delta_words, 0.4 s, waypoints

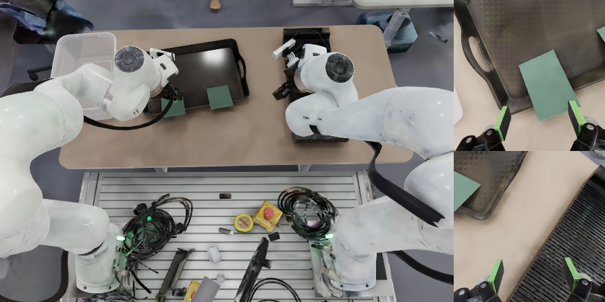R 185 921 643, -19 86 48, 78 -17 61, 84. L -229 946 606, 3 96 29, 99 0 -10, 84. Camera 1038, -1 92 40, 100 2 0

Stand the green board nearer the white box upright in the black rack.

L right 15 down 6 near 13 tipnear 6 ccw 13
